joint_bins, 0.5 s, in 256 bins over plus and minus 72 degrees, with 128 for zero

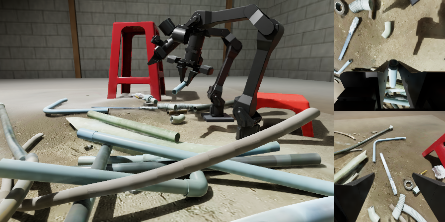R joints -1 70 74 -45 0 0, 352 -199 294, 76 -1 -65, -1 -100 0, 86. L joints -43 77 77 -75 -3 78, 204 19 214, 23 -14 -96, -83 49 -27, 17. Camera 310 861 284, -4 -98 -22, -100 4 0

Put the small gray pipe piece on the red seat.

128 128 128 128 128 128 255 75 117 126 114 133 73 0
